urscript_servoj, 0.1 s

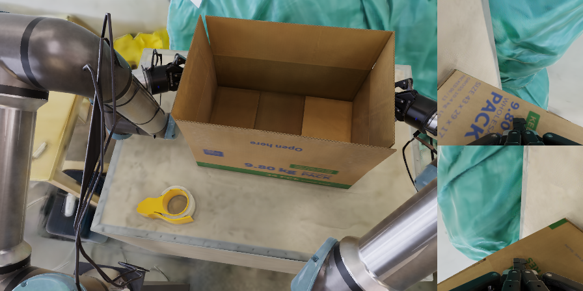R joints 48 -45 127 -185 -22 -145, 607 -317 148, 68 63 -38, -50 3 -87, 0. L joints 86 -26 104 -233 -146 90, 633 150 148, 46 -86 -23, 42 -2 91, 0. Camera 86 -29 889, 39 13 -91, 14 -99 -8
servoj([0.8309, -0.7862, 2.2200, -3.2208, -0.3899, -2.5381]) # right
rq_move(255) # right
servoj([1.5006, -0.4604, 1.8228, -4.0729, -2.5452, 1.5637]) # left
rq_move(254) # left

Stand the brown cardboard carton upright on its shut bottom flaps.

servoj([0.7863, -1.0059, 2.2381, -2.8682, -0.5000, -2.6276]) # right
servoj([1.5903, -0.5872, 1.9122, -3.8488, -2.5792, 1.6986]) # left
rq_move(255) # left
